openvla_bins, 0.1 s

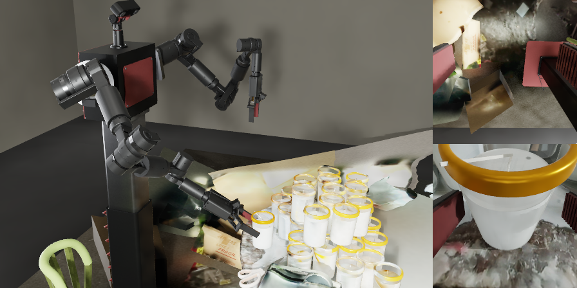R 150 303 1768, 84 52 12, -8 34 -94, 84. L 179 -117 2383, -3 94 33, -30 31 -90, 86. Camera 959, 0 -94 -34

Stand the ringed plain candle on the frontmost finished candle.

129 129 128 128 128 128 255 128 128 128 128 128 128 255
